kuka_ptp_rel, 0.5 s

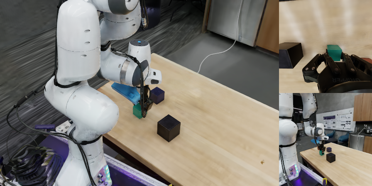R joints -10 5 8 -163 -8 171 23, 358 3 27, 0 0 -100, 28 96 0, 45. Camera -515 -486 969, 67 37 -64, 49 -87 0

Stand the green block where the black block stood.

PTP_REL {A1 0.46, A2 0.07, A3 -0.37, A4 0.01, A5 0.43, A6 0.06, A7 -0.20}
GRIP(12.9)
